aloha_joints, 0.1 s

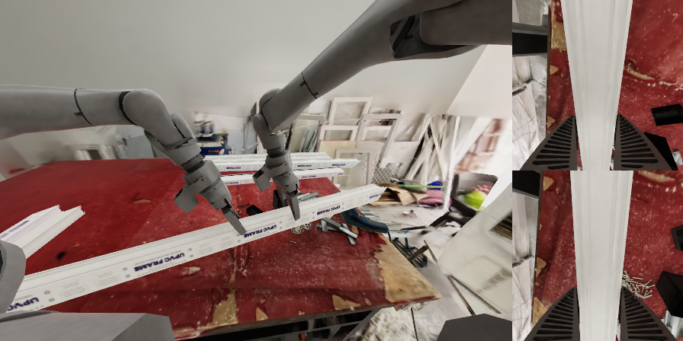R joints 64 -4 -137 -100 59 -36 64, 296 -102 189, -8 -28 -96, 91 37 -19, 63. L joints -46 69 108 -133 83 -66 16, 226 87 201, -1 -43 -90, 91 37 -19, 60. Base. Camera -103 26 595, 87 1 -50, 1 -100 0
[-0.795, 1.210, 1.883, -2.317, 1.455, -1.145, 0.274, 0.50, 1.118, -0.071, -2.389, -1.753, 1.037, -0.620, 1.120, 0.53, 0.000, 0.000, 0.000]

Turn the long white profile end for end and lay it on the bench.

[-0.835, 1.226, 1.939, -2.332, 1.523, -1.124, 0.363, 0.19, 1.125, -0.068, -2.377, -1.777, 1.077, -0.662, 1.118, 0.44, 0.000, 0.000, 0.000]
